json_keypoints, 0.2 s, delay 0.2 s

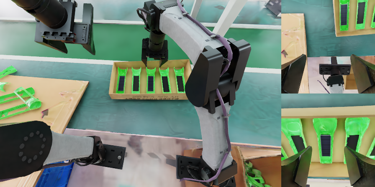R 423 30 117, 26 5 -96, 8 -100 -3, 62. L 277 258 312, 44 1 -90, 3 -100 0, 87. Camera 23 28 549, 46 8 -88, 13 -99 -2
{"right": {"points": [390.9, 24.3, 232.4, 419.1, 71.2, 117.9, 426.0, -10.9, 115.7]}, "left": {"points": [223.8, 256.8, 419.3, 278.3, 204.9, 311.6, 275.6, 311.9, 311.9]}}

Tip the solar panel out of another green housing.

{"right": {"points": [391.6, 30.5, 216.6, 412.3, 77.5, 100.6, 418.4, -4.5, 97.6]}, "left": {"points": [223.6, 256.7, 419.4, 278.2, 204.8, 311.7, 275.5, 311.8, 311.9]}}
